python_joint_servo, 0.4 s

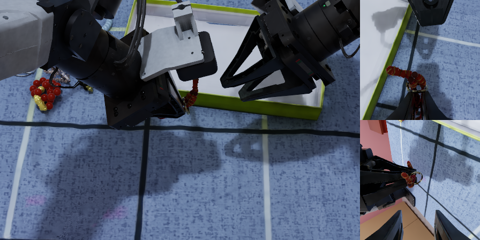R joints 9 106 79 -77 -52 -8, 273 -51 139, -27 76 -60, 5 -61 -79, 35. L joints -24 85 54 -36 30 48, 264 25 101, 11 -59 -80, -98 -21 2, 11. Camera -122 4 695, 52 2 -85, 4 -100 0
right.servo_j([0.157, 1.850, 1.384, -1.340, -0.914, -0.143])
right.gripper.move(0.035)
left.servo_j([-0.410, 1.486, 0.948, -0.637, 0.522, 0.836])
left.gripper.move(0.011)

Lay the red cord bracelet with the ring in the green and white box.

right.servo_j([0.065, 1.764, 1.295, -1.353, -0.898, -0.168])
left.servo_j([-0.378, 1.770, 1.251, -0.769, 0.345, 0.842])
left.gripper.move(0.006)
